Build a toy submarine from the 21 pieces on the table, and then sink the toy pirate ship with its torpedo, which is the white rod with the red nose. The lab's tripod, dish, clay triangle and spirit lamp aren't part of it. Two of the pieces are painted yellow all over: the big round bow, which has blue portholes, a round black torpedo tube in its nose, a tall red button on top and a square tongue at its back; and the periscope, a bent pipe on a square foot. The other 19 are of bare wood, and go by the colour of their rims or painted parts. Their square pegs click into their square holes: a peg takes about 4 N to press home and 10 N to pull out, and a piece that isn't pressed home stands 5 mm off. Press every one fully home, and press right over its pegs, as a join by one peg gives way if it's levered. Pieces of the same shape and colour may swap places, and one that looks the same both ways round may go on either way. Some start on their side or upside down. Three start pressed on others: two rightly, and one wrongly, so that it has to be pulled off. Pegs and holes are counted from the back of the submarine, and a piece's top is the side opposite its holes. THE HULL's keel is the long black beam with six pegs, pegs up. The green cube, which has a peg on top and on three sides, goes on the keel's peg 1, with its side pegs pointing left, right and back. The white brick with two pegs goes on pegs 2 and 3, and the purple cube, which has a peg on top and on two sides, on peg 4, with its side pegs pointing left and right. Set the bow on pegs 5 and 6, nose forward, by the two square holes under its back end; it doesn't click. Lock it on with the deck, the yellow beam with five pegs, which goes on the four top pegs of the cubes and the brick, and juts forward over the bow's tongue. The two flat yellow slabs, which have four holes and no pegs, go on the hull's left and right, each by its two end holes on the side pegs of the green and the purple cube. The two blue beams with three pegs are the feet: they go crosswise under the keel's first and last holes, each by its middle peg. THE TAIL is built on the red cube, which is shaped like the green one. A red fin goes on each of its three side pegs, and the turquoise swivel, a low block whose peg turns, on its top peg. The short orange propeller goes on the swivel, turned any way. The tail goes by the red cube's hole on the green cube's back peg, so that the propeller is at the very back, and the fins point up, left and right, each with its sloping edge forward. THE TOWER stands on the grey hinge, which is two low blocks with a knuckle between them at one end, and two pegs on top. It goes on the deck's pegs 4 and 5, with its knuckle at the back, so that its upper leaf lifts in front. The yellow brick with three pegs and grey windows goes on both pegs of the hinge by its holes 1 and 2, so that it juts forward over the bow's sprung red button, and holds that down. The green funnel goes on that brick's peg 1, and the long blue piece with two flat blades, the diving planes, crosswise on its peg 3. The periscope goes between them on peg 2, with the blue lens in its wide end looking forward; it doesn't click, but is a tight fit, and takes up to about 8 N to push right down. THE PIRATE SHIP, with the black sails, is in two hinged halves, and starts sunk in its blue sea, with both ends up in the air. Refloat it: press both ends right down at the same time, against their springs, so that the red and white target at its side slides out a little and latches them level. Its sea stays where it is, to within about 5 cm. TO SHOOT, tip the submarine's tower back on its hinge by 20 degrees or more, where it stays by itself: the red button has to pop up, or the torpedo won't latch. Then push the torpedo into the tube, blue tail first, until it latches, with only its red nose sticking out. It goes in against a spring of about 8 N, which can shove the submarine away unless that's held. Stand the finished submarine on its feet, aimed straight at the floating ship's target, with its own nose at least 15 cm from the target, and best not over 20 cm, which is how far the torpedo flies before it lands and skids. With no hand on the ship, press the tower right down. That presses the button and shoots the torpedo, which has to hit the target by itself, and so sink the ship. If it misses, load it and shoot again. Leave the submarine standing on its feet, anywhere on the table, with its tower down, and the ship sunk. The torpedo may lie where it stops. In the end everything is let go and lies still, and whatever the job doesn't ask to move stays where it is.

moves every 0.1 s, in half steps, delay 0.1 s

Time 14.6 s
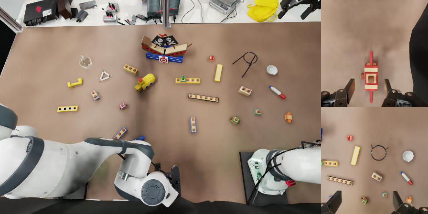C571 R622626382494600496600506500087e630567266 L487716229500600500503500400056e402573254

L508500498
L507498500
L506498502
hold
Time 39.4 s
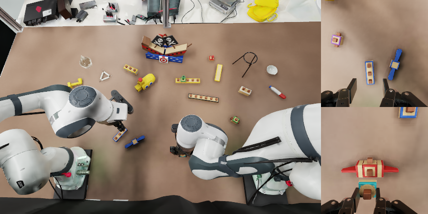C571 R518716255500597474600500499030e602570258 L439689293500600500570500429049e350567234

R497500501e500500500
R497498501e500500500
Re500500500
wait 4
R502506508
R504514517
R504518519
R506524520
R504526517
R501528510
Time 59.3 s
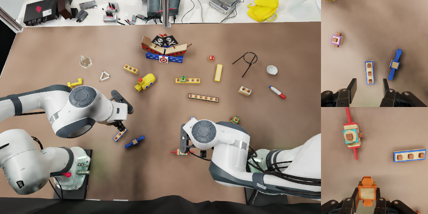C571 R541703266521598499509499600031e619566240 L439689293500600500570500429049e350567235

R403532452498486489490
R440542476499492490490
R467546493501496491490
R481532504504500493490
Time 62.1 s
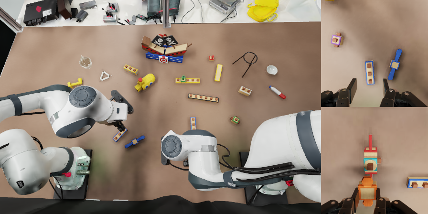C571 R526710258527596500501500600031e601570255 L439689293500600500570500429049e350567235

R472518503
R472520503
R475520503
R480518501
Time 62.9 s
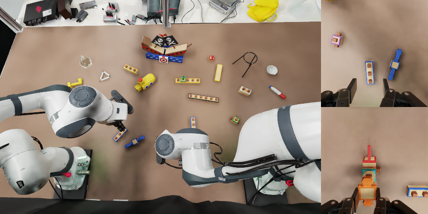C571 R520714259527596499500501600031e595574259 L439689293500600500570500429049e350567235

hold
hold
R497508501
R500514500
R500518500
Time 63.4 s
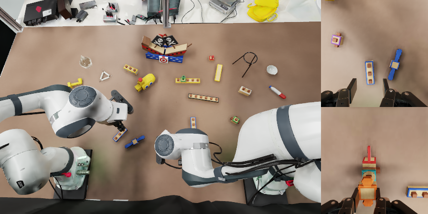C571 R520714259527596499500501600031e595574260 L439689293500600500570500429049e350567235

R498520499
R497518498
R494518498
R492516497
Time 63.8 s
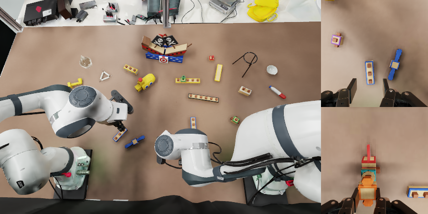C571 R521716259529596500500500600031e594574260 L439689293500600500570500429049e350567235

R491514499
R489512498
R489512498
R489510498
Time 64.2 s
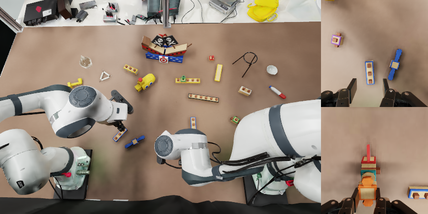C571 R521717259529596500500500600031e593575261 L439689293500600500570500429049e350567235

R491510499
R491510499
R491510499
R491510499
R491510499
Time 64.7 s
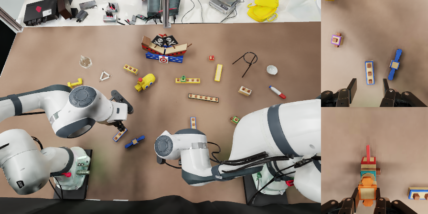C571 R521717259529596500500500600031e593575261 L439689293500600500570500429049e350567235

R494510498
R497508498
R501506498
hold
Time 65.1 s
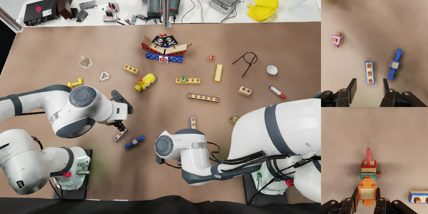C571 R520719259527596499501501600031e592576262 L439689293500600500570500429049e350567235

hold
R502500501
R502502501
hold
R503502499
R503504499
R503506499
R504508500
R504510500
R504510500
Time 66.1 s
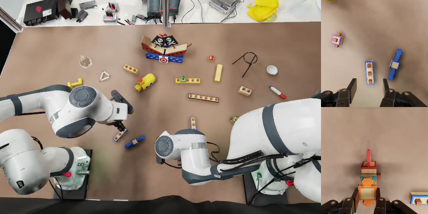C571 R520720259527596499501501600031e592576262 L439689293500600500570500429049e350567235

R503510499
R506510499
R506514499
R506518499
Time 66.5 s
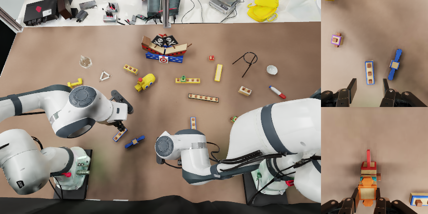C571 R520721259527596500500500600031e591577262 L439689293500600500570500429049e350567235

R508522498
R508526498497500498490
R511526498
R511528498
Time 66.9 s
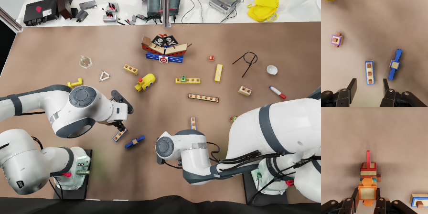C571 R520722259527596500500500600031e591577263 L439689293500600500570500429049e350567235

R511532498
R512538496495500497490
R512538496494500494490
R512538496495500492490
R512538496493500493490
R512538496490500494490
R512538496489500498490
R514538497490500501490
R514538497493500500490
R512538496494500501490
R512538496494500498490
R512538496495500497490
R512538496495500497490
R512538496495500497490
R512538496495500497490
R512538496495500497490
R512538496495500497490
R512538496495500497490
R512538496495500497490
R512538496495500497490
R509528496
R506518499497500498490
R503508499498500499490
R500498500
R500498500500500500518
R500498500500500500518
R500498500500500500518
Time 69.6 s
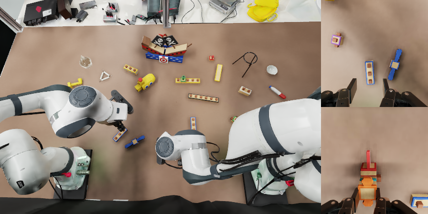C571 R520722259527596500500500600031e591577263 L439689293500600500570500429049e350567235

R500498500500500500512
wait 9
R496476500
R490454501
R490416520500502500500
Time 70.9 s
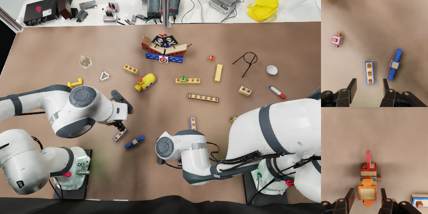C571 R520722259527596500500500600048e591577263 L439689293500600500570500429049e350567235

R495382537501506498500
R522390588502516501500
R547412627502524504500
R574450656504534505500
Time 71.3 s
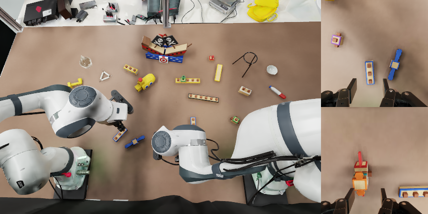C571 R517710267525597502505496600048e596574260 L439689293500600500570500429049e350567235

R589482669504540505500
R593500664503546507500
R586508659504548509500
R581508656506552513500
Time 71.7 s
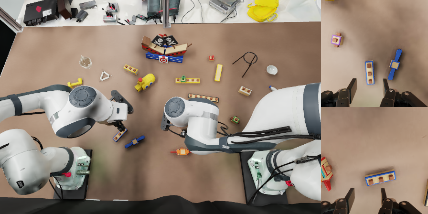C571 R528706294524597502526492596048e604571261 L439689293500600500570500429049e350567235

R578506657509556513500
R575504657510560514500 L519508496496510500539
R574504659510562514500 L539514491491518499539
R572506662509564513500 L571526486482540498537
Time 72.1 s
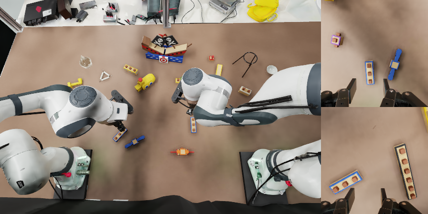C571 R539707320518598501552490585048e607571267 L439689293499600500569500428057e352567236

R568510665507566512500 L596536483474556496523
R562514667507566512500 L612544484465572492511
R557518671504566512500 L618550485462580490500
R553522674503566514500 L616552489459584486500
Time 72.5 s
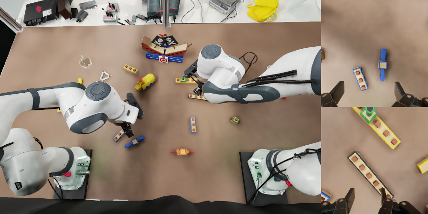C571 R552707345513599502577489562048e610572273 L451692289501599488546489412088e362565246

R552524675500564514500 L609548489460586481500
R551524677500562514500 L601542486460586477500
R550524679500560514500 L597534486460586474500
R548522678499558513500 L593528484459584467500
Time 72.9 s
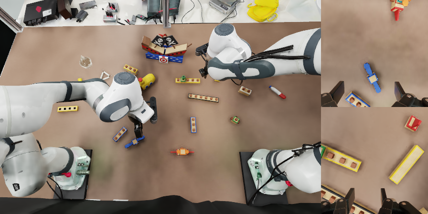C571 R562709368509600502592491538048e610577283 L465699288501595470509470405088e379566259

R547520675496554514500 L592526485460582463500
R543518660494546513500 L592526485460580458500
R538518648494540510500 L590526489460578455500
R529516625495530508500 L592526490459574450500
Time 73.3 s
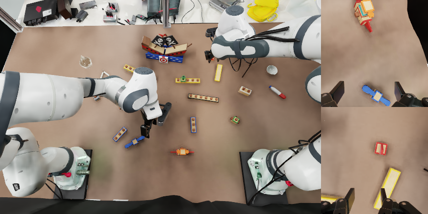C571 R572710394504600503599495512048e611586296 L478704284500588452463455419088e395572269

R522514607495524508500 L596526488456572446500
R512512581495518508500 L600526485457568441500
R507508564493514507500 L602526485456566439500
R501504539494510506500 L608526483457562434500
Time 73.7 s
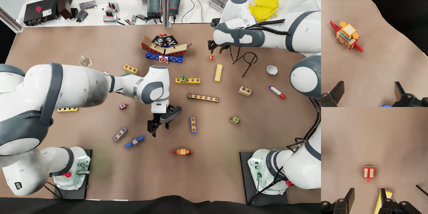C571 R578712412503600503600497498048e611596306 L492709282499575433422458453088e410584281

R494502520494506506500 L612526484457558434500
R490500508494504506500 L614528485460548436500
R490500501494504506500 L613528487462542440500
R491500499494504506500 L602532489468532449500
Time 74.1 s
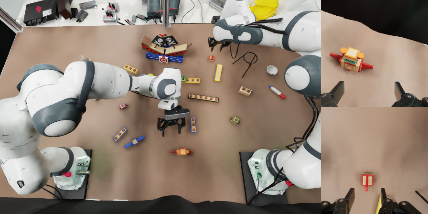C571 R579713416503600503600497496048e611599309 L504714279498563422404476483088e419598291

R492500497494502506500 L592534490472524458500
R494502498495502504500 L564532496482516472500
L539528501487508482500
L520512506495506490500
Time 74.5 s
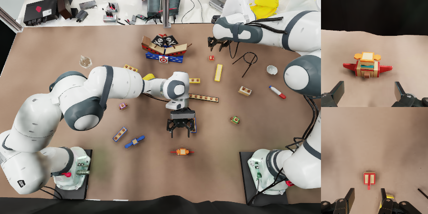C571 R578713415501600500600499494048e611600309 L517722277499552415400495498088e426617298

L508496505497504493500
L503482502499504494500
L502478501498504496500
L500480500498504496500
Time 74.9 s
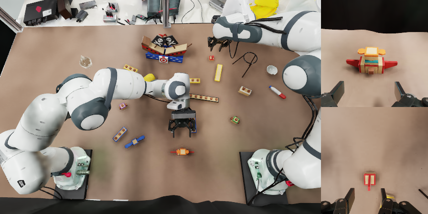C571 R578713416500600500600500494048e611601310 L519726277500550414400498498088e428623299

L498482499
L497486501
L494490501
L493494503
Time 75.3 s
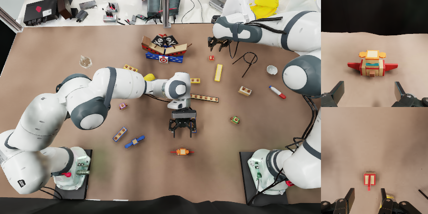C571 R578713416500600500600500494048e611601310 L520724277500549413400499499088e427623299

L494498501
hold
hold
hold
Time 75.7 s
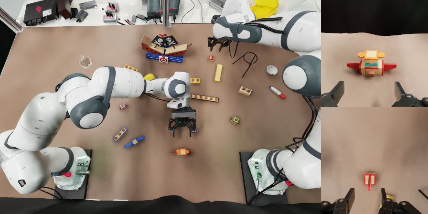C571 R578713416500600500600500494048e611601310 L519723278500549413400500500088e427622300

hold
hold
hold
hold
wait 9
